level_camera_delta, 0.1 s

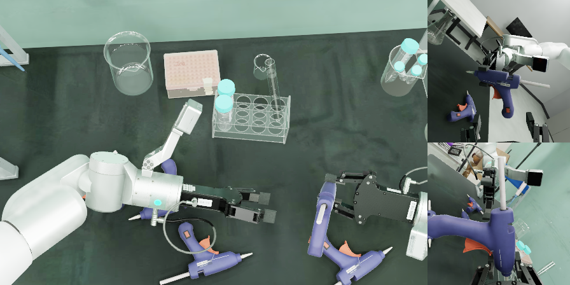R 194 885 345, -95 11 29, 13 -69 71, 30. L 80 866 309, 98 14 -11, 4 -78 -62, 70. Camera 1071, 0 90 44, 100 0 0

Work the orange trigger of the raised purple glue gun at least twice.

R499505503497501491470 L479494508507494506494
